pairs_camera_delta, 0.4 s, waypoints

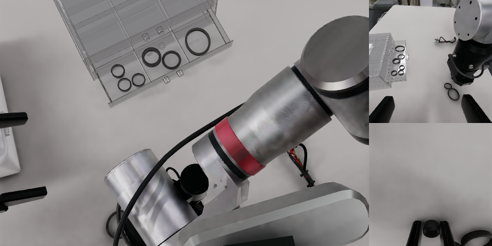R -31 152 821, 0 23 97, -88 47 -11, 22. L -199 42 651, 82 -12 56, 31 91 -26, 88. Camera 848, 0 -23 -97

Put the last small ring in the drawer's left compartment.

R: position x=-5 y=-43 z=-56 rotation rx=+0.9 ry=-0.1 rz=+0.5 grip=-9
